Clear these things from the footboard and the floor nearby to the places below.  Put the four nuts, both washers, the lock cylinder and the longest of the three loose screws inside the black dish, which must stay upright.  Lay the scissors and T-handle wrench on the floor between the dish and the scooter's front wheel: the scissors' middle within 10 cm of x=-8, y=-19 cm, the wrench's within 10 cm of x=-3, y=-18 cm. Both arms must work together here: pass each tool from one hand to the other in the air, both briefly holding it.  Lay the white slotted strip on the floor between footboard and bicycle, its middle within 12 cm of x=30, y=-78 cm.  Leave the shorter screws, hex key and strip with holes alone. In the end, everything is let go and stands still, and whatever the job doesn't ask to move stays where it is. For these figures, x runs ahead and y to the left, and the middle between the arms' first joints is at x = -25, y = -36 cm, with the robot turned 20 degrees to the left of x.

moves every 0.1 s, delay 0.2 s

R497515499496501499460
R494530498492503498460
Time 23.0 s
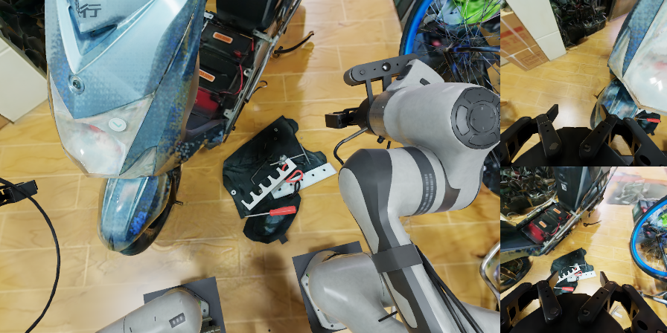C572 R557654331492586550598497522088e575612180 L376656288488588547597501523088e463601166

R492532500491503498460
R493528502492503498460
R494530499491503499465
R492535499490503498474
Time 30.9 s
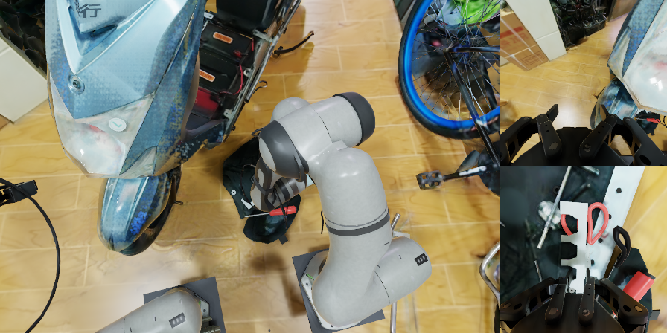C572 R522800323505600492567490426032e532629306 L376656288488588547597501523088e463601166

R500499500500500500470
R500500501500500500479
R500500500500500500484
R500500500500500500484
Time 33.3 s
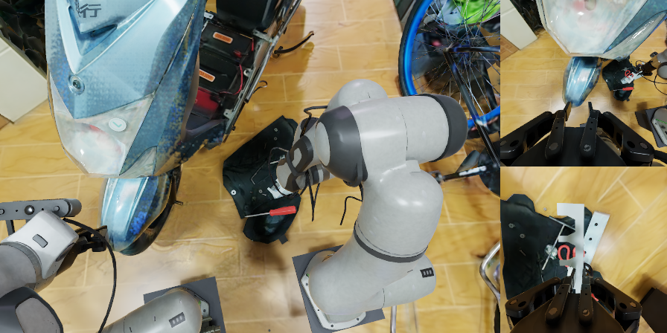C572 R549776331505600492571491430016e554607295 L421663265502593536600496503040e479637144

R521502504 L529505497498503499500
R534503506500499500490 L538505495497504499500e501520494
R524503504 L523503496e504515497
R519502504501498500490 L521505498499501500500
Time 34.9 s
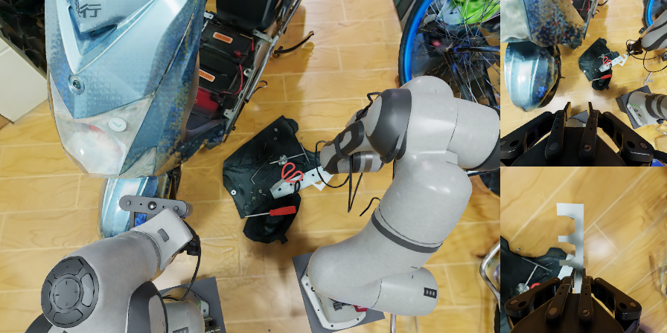C572 R590780340506600493576491436016e578612300 L465674264512596525599491486040e470650136

R520503506500498500490 L521515510499502500500
R533504507 L530521513498503500500
R523503503 L519512509e488478504
R517506504500499501490 L517512509499502499500e489475507
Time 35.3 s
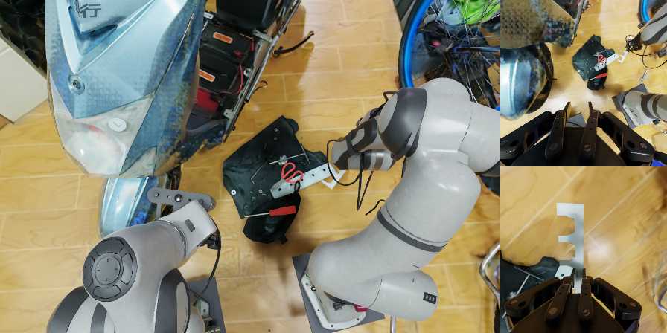C572 R600781342506600494577491437016e584614300 L474680268514596522598490482040e465644136

R519510505 L521516511498504499500
R532513506500498501490 L528523515497504499500
R521509503 L517513512
R513512503 L516511510499502499500
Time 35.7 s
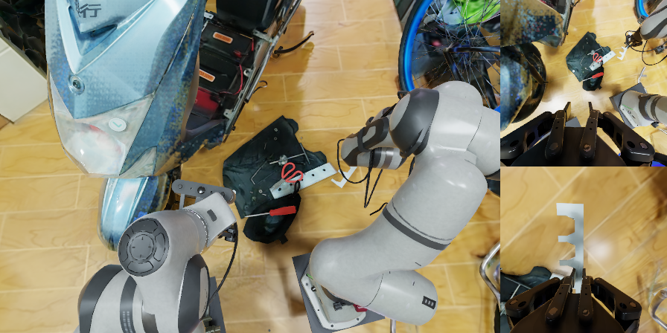C572 R610784344506600494578492438016e590618300 L483687272517597519597488478040e461633139

R513518504500499500490 L521515511499503499500
R521524505 L526522515498504499500e513467525
R517517503500499500490 L517513512498503499500e514477520
R509512502 L512508509
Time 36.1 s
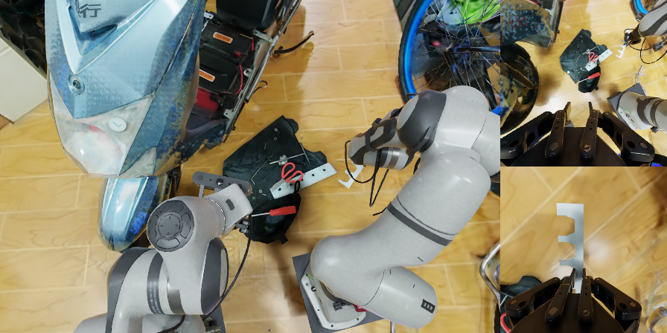C572 R617790346505600494579492440016e595624302 L491693276519597516596486474040e463622146

R504511502 L512509507500502500500
R505515501 L515511507499502500500
R506513501 L510508507499501499500
R505508501 L508506506
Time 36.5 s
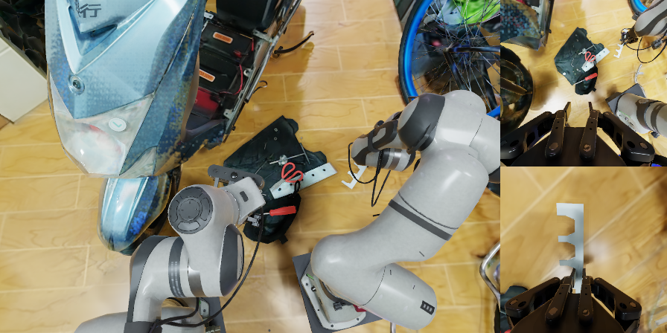C572 R621796347505600494580492440016e599630304 L497698279519597514595485471040e466614153

R504506501 L506506504500501500500
R504506500 L506505503
R504506500 L506504504499501499500
R504506500 L506504504e510497507
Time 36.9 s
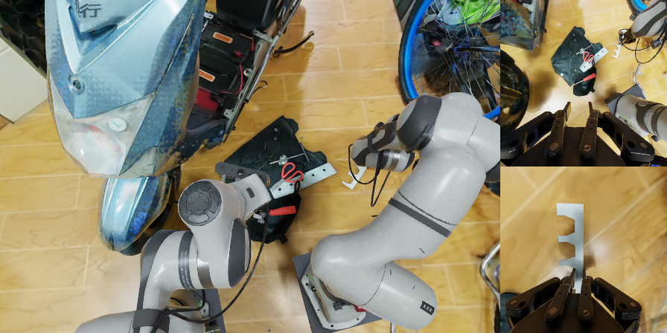C572 R623800347505600494580492440016e600634305 L500700281520597512594484470040e468610157

R503506501 L506505505e511497507
R502504501 L503503503
L502501501
hold
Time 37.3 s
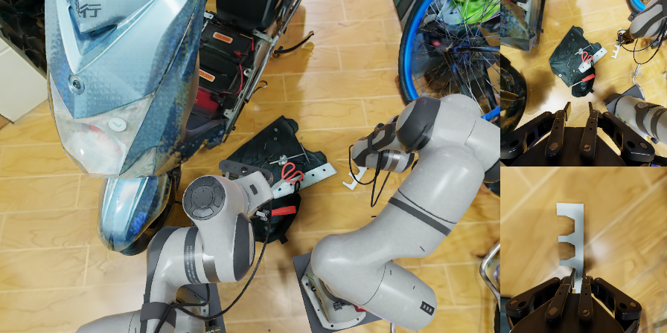C572 R624802347505600494580492440016e601636306 L502702283521597512594483470040e470608160

hold
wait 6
R500500500500499500518
R500500500500499500518
R495482500500502501518
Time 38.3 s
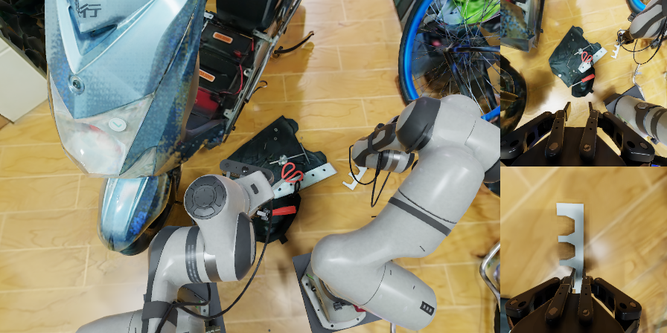C572 R624802347505600494580492441016e601636306 L502702283521597512594483470040e470608160

R489464501499504502510
R477464502498506503500
R469480504498508504500
R464495504499508504500
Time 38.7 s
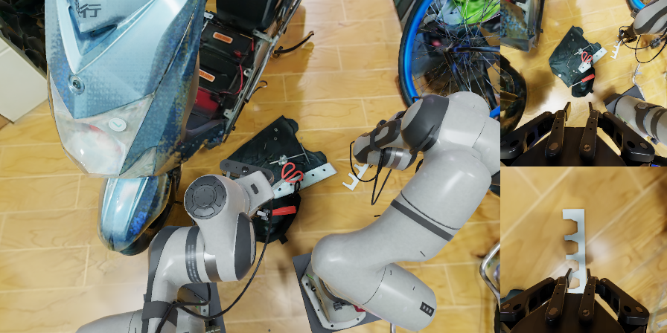C572 R621793348503600493578493438034e600630303 L502702283521597512594483470040e470608160

R480497502499505502500
R480495503499505502500
R472498504498507503500
R461500506498507504500
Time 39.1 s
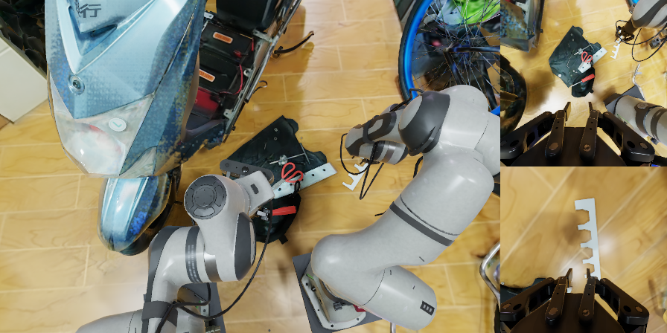C572 R610789349498600492572496430034e596624302 L502702283521597512594483470040e470608160

R476499504499504502500
R479498503499505502500
R474499502498507503500
R462499505498508504500
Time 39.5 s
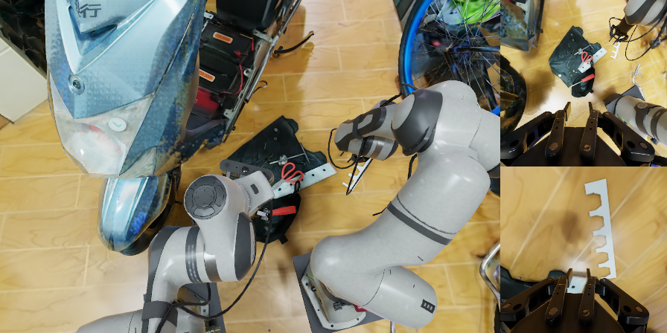C572 R598789351493599491565497424034e593624303 L502702283521597512594483470040e470608160

R475499505499505502500
R478499503499505502500
R473499504499507503500
R462498505499508504500
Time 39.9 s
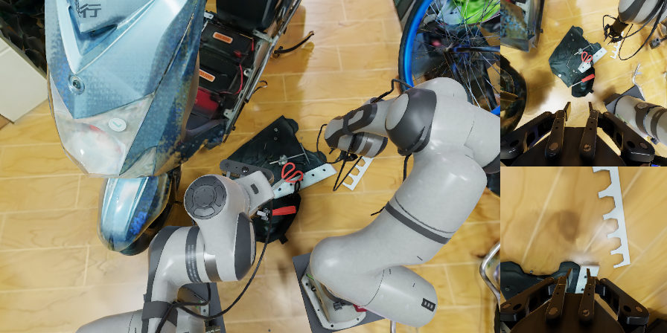C572 R586788353488599490558498419034e590623304 L502702283521597512594483470040e470608160

R476499504499505502500
R479500503499505502500
R473500504498507503500
R464500506498507504500
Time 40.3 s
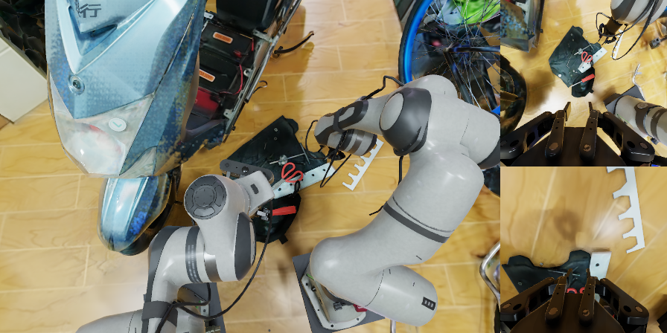C572 R575787354483598490550499413034e587623305 L502702283521597512594483470040e470608160

R475501505499504502500
R484504504500503501500
R485507502499503501500
R482507503499503501500
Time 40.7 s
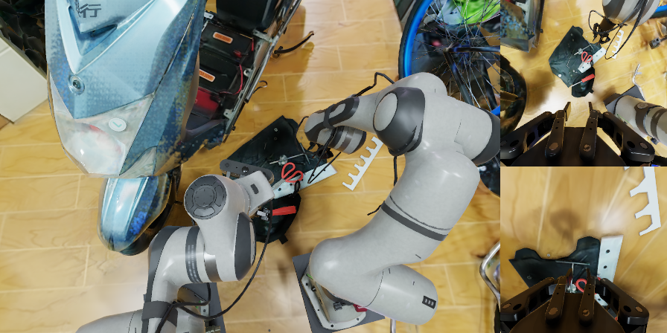C572 R564787356479597489543500410034e584624307 L502702283521597512594483470040e470608160

R486506504
R490504503500502501500
R493504501
R493504502
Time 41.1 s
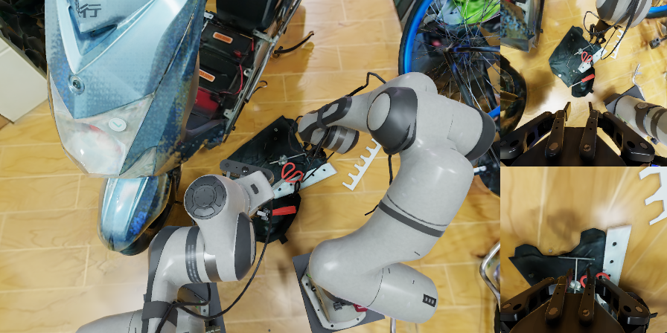C572 R557789357477597489540499408034e583626308 L502702283521597512594483470040e470608160

R492503502500501500500
R492503502
R492504502500501501500
R496503501
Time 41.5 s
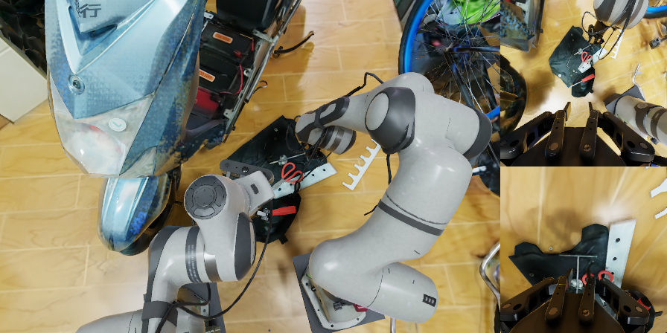C572 R555790357476597490538500408034e582627309 L502702283521597512594483470040e470608160

R499502501
hold
hold
hold
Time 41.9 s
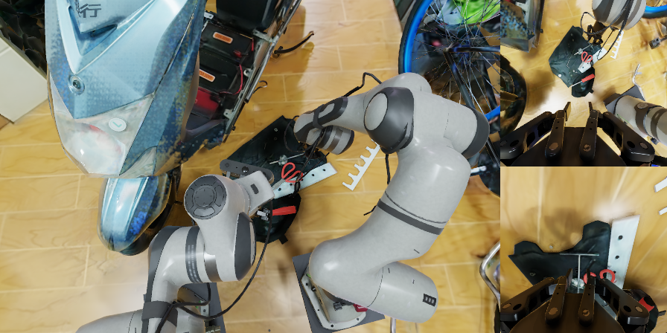C572 R553790357475596490537500407034e582627310 L502702283521597512594483470040e470608160

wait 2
L501499500e497497502
L504497500499501499500e488490506
L507495500498500497500e476481513
L510494501498499496500e466473522
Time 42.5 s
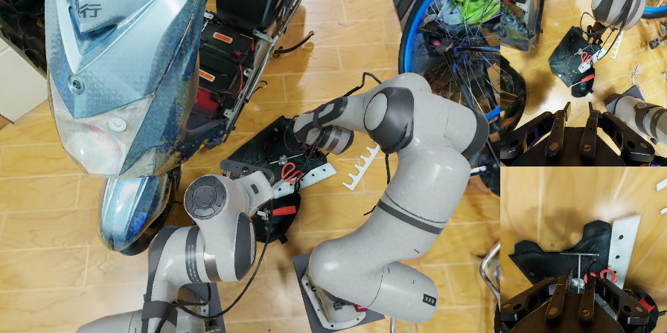C572 R553790357475596490537500407034e582628310 L503702283521597511594483470040e469607161

L511497503497498496500e459470530
L512503504496497497500e457468541
L511511507495496498500e461468554
L510520508494495500500e467472563
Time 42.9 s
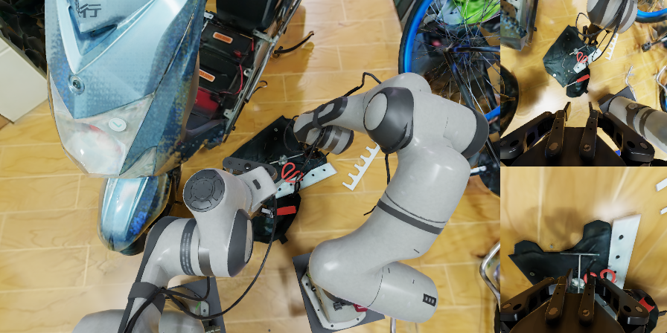C572 R553791357475596490537500407034e582628310 L507700283527596508593476472040e456597171

L508530508494495502500e477477568
L505539510495495504500e490484571
L502547510497495506500e503490570
L498551509499495508500e515497564
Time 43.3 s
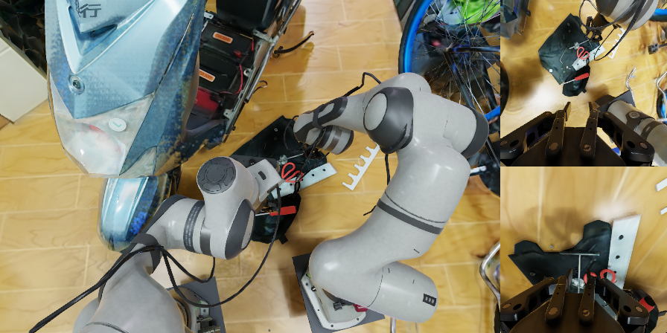C572 R553791357475596490537500407034e582628310 L510711286525597501595475482040e446587196

L494551508501496509500e525502556
L491548508502497509500e531506546
L489542509503498509500e534509536
L489534510505499509500e533510526
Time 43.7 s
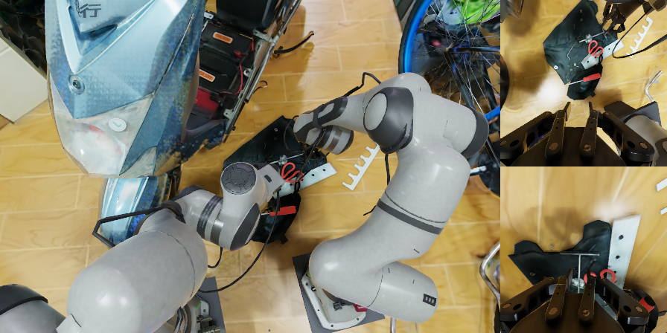C572 R553791357475596490537500407034e582628310 L508733289514599501598487488040e452585221

L489525510505500507500e528509517
L492517508504500505500e522507508
L495509505502500503500e514504503
L498502504e504501501
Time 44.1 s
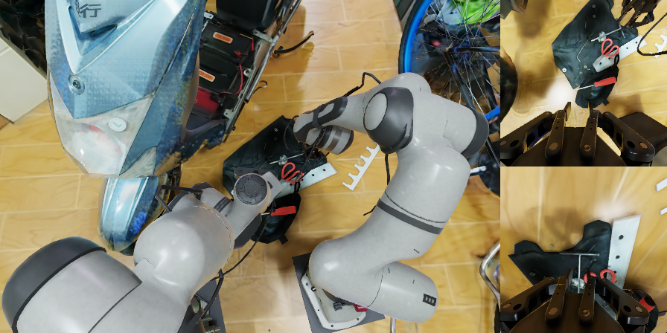C572 R553791357475596490537500407034e582628310 L503747291502600507599499489040e464589232

L500498502
L501498500
hold
hold
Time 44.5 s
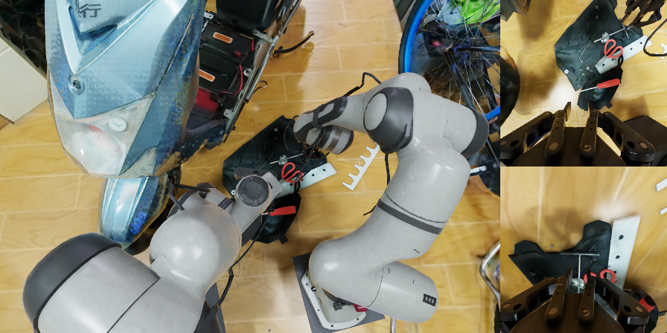C572 R553791357475596490537500407034e582628310 L502749293500600508599501489040e468590233

hold
R501503501500501500500
R501506501
R501506501
R501506502500501499500
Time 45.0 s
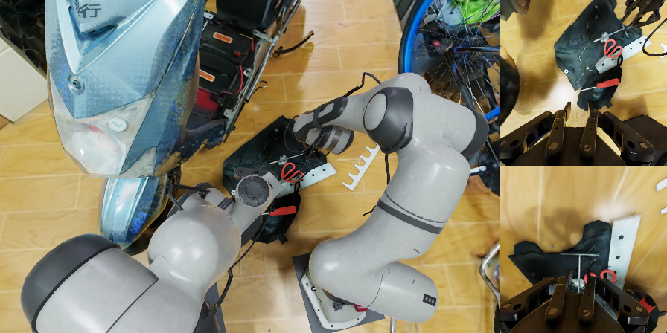C572 R553791357475596490537500407034e582628310 L503748292500600508599501489040e468590233

R502506502
R501505502
R501506501500502500500
R502506501
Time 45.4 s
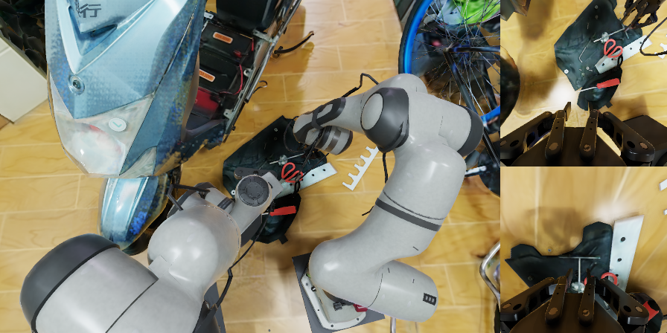C572 R554794358476596490536499407034e581630311 L503748292500600508599501489040e467590233

R501506501
R500506501
R500505501500501500500
R500505501
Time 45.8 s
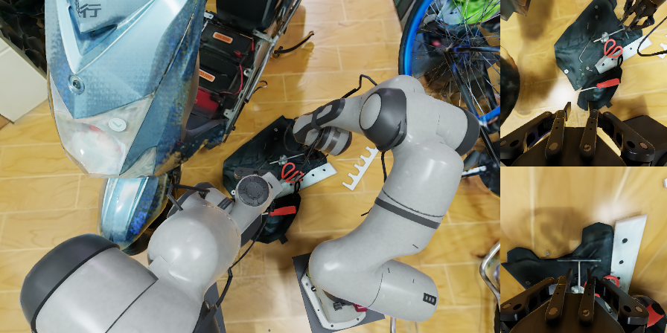C572 R554796358475596490534499406034e582632312 L503748292500600508599501489040e467590233

R500505501
R500505501
R500506500
R500506500
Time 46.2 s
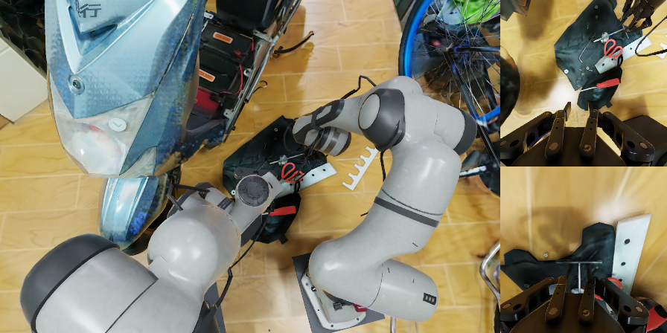C572 R554798358475596490534499406034e582634313 L503748292500600508599501489040e467590233

R500505501
R500504501
R500504501
R500505500
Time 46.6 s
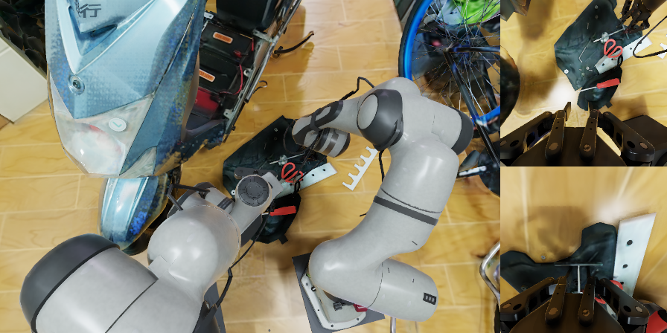C572 R554800358475596490534499406034e582636314 L503748292500600508599501489040e467590233

R501505501
R500500500
hold
R500499500
hold
R500499500500500500466
R500499500500500500466
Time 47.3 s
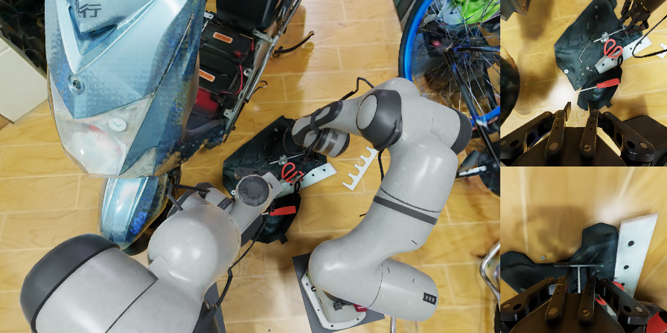C572 R554801358475596490534499406034e582637314 L503748292500600508599501489040e467590233

R500499499500500500469
R500500499500500500478
R500500499500500500487
R501500500500500500494
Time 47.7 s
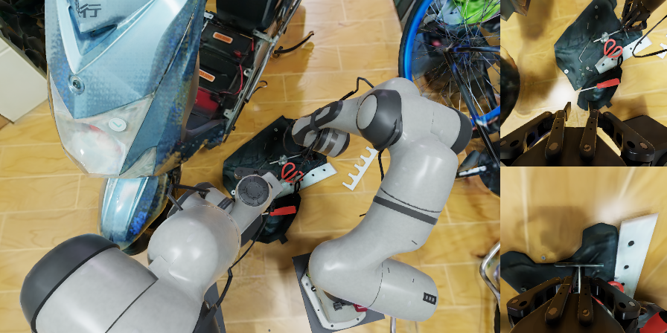C572 R554801358475596490534499406009e582636314 L503748292500600508599501489040e467590233

R501500500500500500494
R500485500500500500494
R500470499 L500500501
R499472499
R496477496498492503494
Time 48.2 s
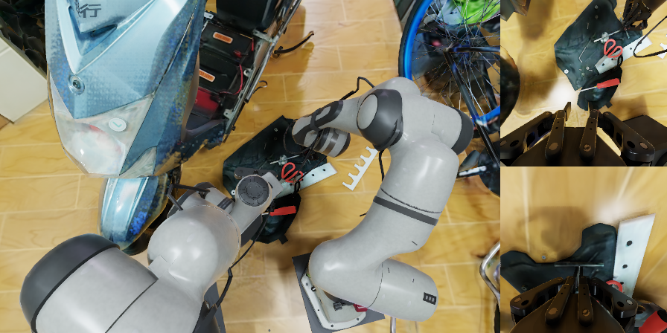C572 R554798358476596490534499406006e582635313 L503748293500600508599501489040e467590233

R495482493497486504494
R493475491497485505494
R491472489497484504494
R487480483497484504494
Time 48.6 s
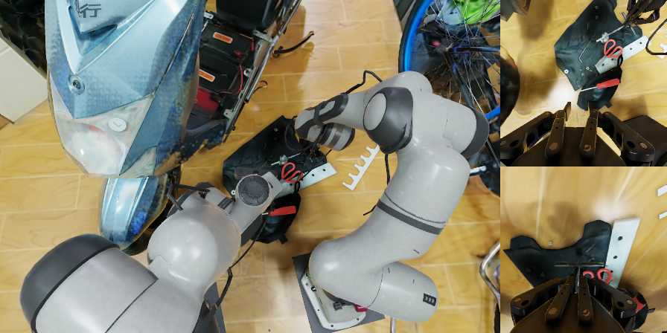C572 R553788356474595484546498411006e581626309 L503748293500600508599501489040e467590233

R486484483497484504494
R486485481497485504494
R486486480497485504494
R485487480497484504494
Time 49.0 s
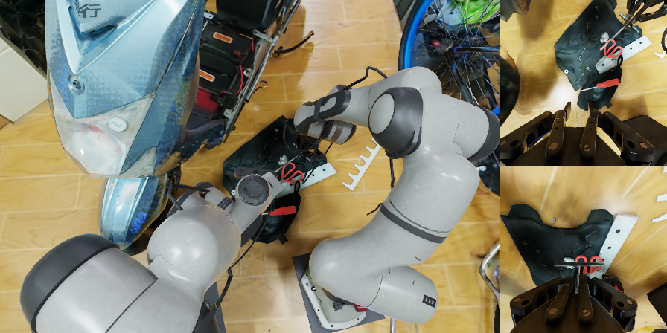C572 R548780349474593473566498425006e581620305 L503748293500600508599501489040e467590233

R484488480497484504495
R485488480497485504495
R486488480497485504495
R487490481497485504495 L514497505
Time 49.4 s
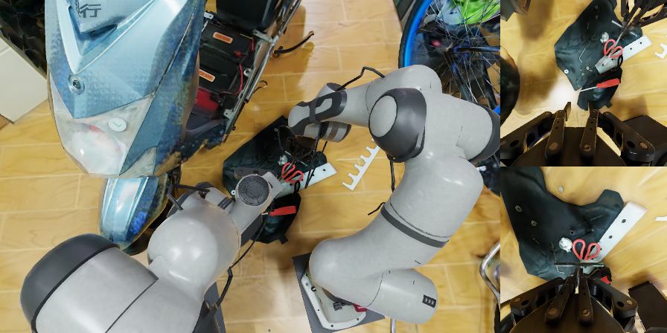C572 R541775341476590463582499443006e579617303 L503748293500600508599501489040e468590233

R488490484497486503495 L528495510
R491493488498490502495 L529496509
R492493489499492502495 L527498509497501503500
R492493488499491503495 L526497511496501504500
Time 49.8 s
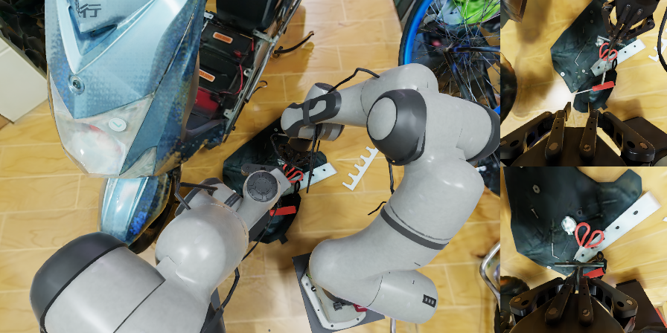C572 R536771333479587455592502461006e577615302 L510747295500600508599501488040e470591233

R492492488498491502495 L530495512496501505500
R494494493499493501495 L521498508498501503500
R495495494499494501495 L512503508499500502500
R495496493499495501495 L508506510499500501500
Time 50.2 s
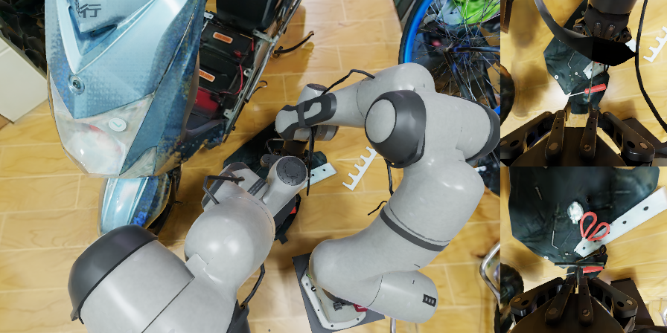C572 R532769328482585451596504473006e576614302 L521746300495600504599505486040e477594235

R496495494499495501495 L509507510498501502500
R497496496499496501495 L508505507
R498497496499497501495 L506503505
R498498497500497501495 L504502505
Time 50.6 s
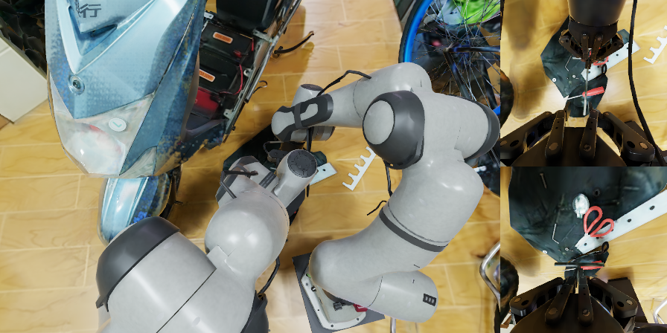C572 R530768326484584449598506480006e575613301 L524748303493600503599507485040e482597238

R497497498500497500495 L504503505499500501500
R497497497500497500495 L505503505
R498497497 L505502505
R499498498499498500495 L503502503
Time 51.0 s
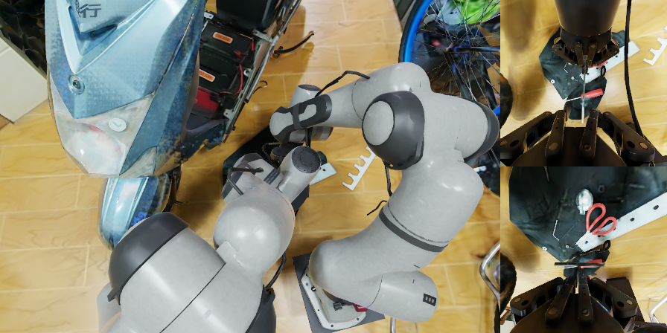C572 R529767324485584448598507483006e574613301 L526749306493600502599508485040e484599239

hold
hold
hold
hold
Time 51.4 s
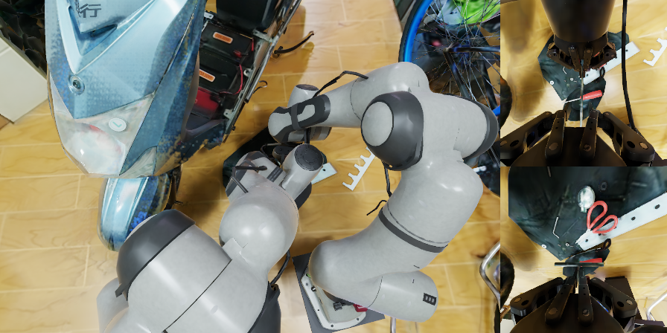C572 R529766323487583447599507485006e574613301 L527750307492600502599508485040e486600240

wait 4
L501507500499500501500
L502514499
L502515501
L501512501
L500508501
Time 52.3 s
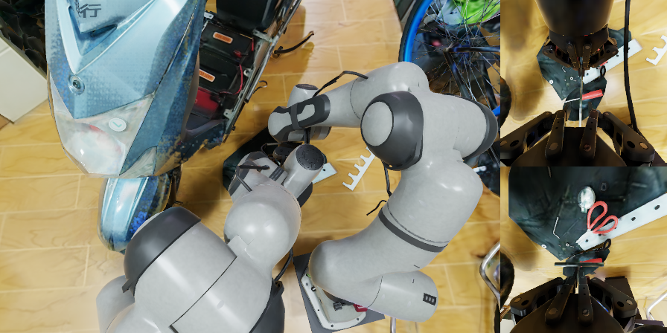C572 R529766324487583446599506486006e574613301 L528753306491600500599509485040e487601241

L500509501
L500510501
L500509501
L500508501
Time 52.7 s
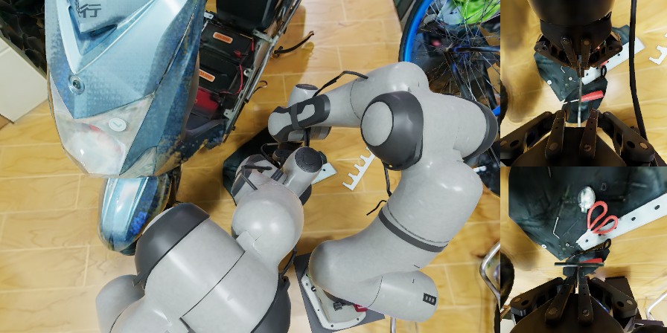C572 R529766324487583446599506486006e574613301 L528757306491600500599509485040e489604243

L501507501499500500500
L501504502
L501502502
hold
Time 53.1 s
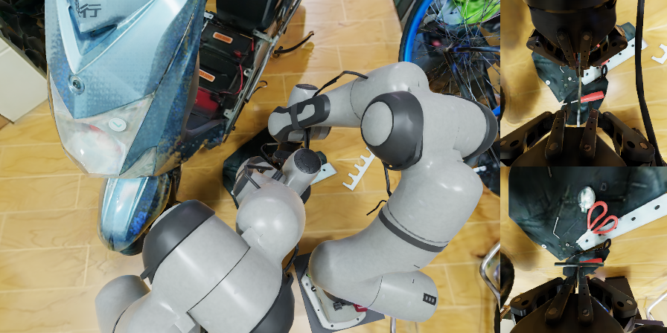C572 R529766324487583446599506486006e574613301 L527760306491600500599508485040e491605244

hold
hold
hold
L499500500501500500460
L500500501501500500460
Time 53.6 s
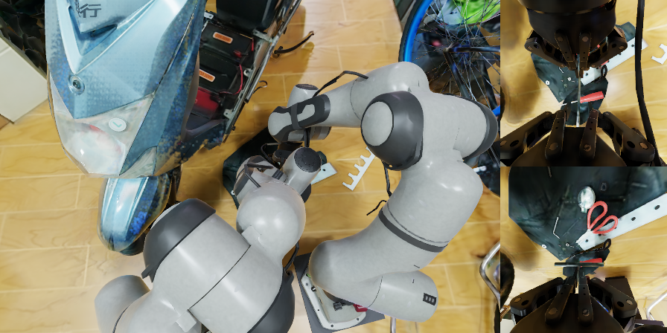C572 R529766324487583446599506486006e574613301 L528760306491600499599508485040e491605245

L500500500501500500463
L500500500500500500472
L500500501500500500482
L499500501500500500491
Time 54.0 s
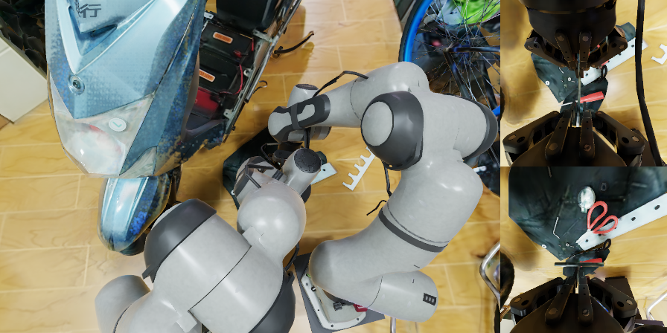C572 R529766324487583446599506486006e574613301 L528760307491600500599508485014e491606244

L500500500500500500494
L500500500500500500494
L500500500500500500494
hold
R500500500500500500532
R500499500500500500532
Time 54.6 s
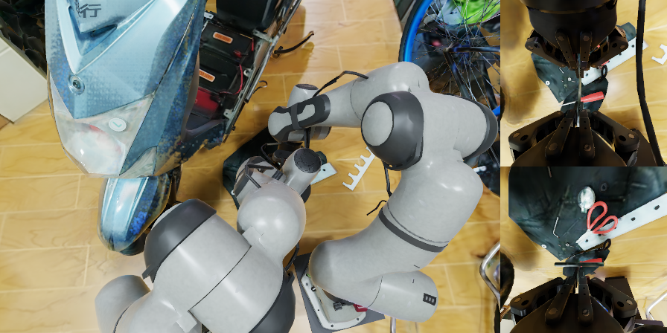C572 R529766324487583446599506486006e574613301 L528760307491600500599508485006e491606244

R500499500500500500530
R500500500500500500521
R503488509500500500513
R506476518
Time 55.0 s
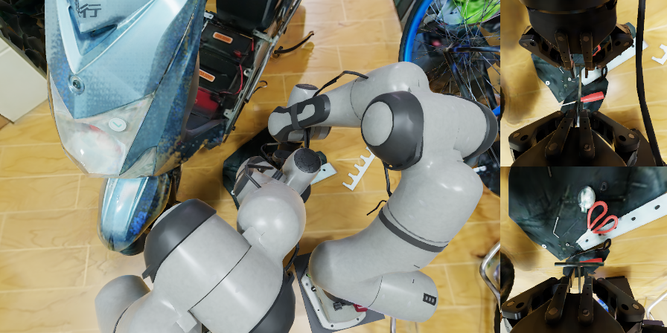C572 R529766323487583446599506486028e574612301 L528760307491600500599508485006e491606244

R507472519
R508487514502503499500 L487502496501496500494
R510502511503506498500 L475505491502491501494
R512510510504509496500 L467506487504486501494
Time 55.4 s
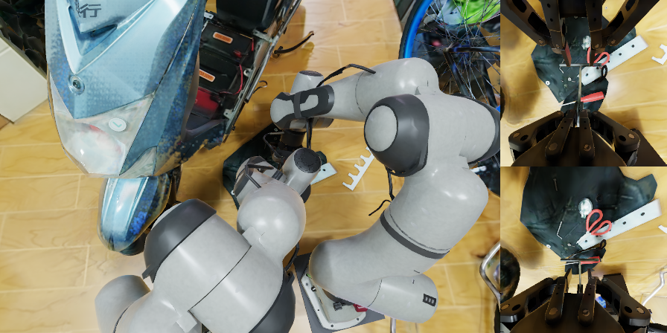C572 R531758330487584447599506485037e574609298 L527760306491600500599509486006e491605244

R511511508505509496500 L470505487505483501494
R508514505506509496500 L472505487505482501494
R509515503505509495500 L470505488504482501494
R509515504505509495500 L470504488505483500494
